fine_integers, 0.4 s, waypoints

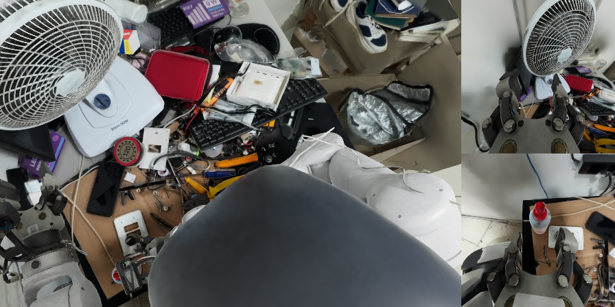R 253 223 118, 19 79 -58, 97 -24 0, 69. L 474 210 413, 96 -26 -4, -26 -97 0, 60. Camera 166 -6 1009, 18 -15 -97, -63 -78 0
25312,22263,11783,-18681,-14677,-9686,6874,47378,20997,41314,21286,-2858,20391,6024

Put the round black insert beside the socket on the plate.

25991,16292,12705,-19487,-15250,-8843,6893,47382,21009,41314,21291,-2879,20377,6188
